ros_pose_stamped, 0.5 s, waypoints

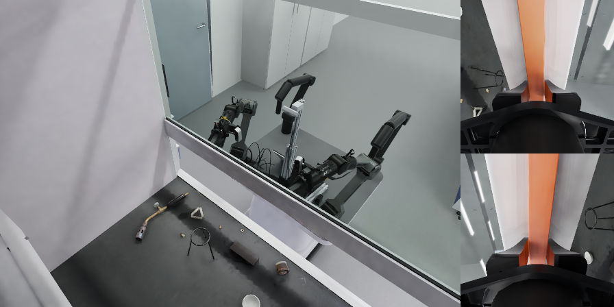R 305 -175 370, 92 36 -16, -16 -4 -99, 22. L 290 207 370, 94 -29 -17, 17 -3 99, 22. Camera 889 480 1155, -53 -50 -69, -69 73 0
right_pose: {position: {x: 0.3050, y: -0.1753, z: 0.3698}, orientation: {x: -0.626, y: 0.437, z: -0.359, w: 0.538}}
right_gripper: {position: 0.0215}
left_pose: {position: {x: 0.2901, y: 0.2068, z: 0.3698}, orientation: {x: 0.610, y: 0.462, z: 0.377, w: 0.522}}
left_gripper: {position: 0.0217}

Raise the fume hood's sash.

right_pose: {position: {x: 0.2898, y: -0.1818, z: 0.4976}, orientation: {x: -0.589, y: 0.397, z: -0.397, w: 0.581}}
right_gripper: {position: 0.0000}
left_pose: {position: {x: 0.2741, y: 0.2118, z: 0.4976}, orientation: {x: 0.575, y: 0.422, z: 0.418, w: 0.563}}
left_gripper: {position: 0.0000}
